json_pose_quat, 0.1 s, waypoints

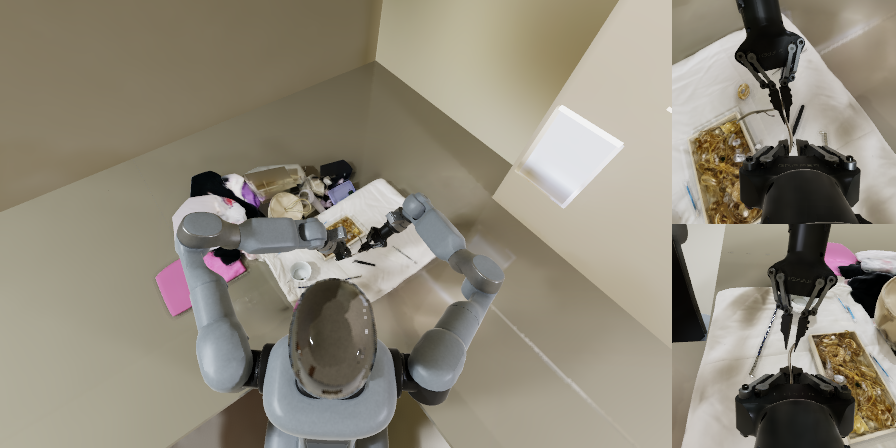R 518 -102 90, -23 64 -73, 88 46 13, 4. L 502 -65 93, 23 -48 -84, -97 -19 -16, 13. Camera -155 3 1297, 55 0 -83, 3 -100 2
{"right": {"position": [0.518, -0.102, 0.090], "rotation": [0.276, -0.463, -0.808, -0.238], "gripper": 0.004}, "left": {"position": [0.502, -0.065, 0.093], "rotation": [0.112, 0.729, -0.625, 0.256], "gripper": 0.013}}

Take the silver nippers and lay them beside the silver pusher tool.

{"right": {"position": [0.528, -0.122, 0.089], "rotation": [0.276, -0.467, -0.805, -0.239], "gripper": 0.000}, "left": {"position": [0.497, -0.052, 0.109], "rotation": [0.114, 0.731, -0.622, 0.257], "gripper": 0.018}}
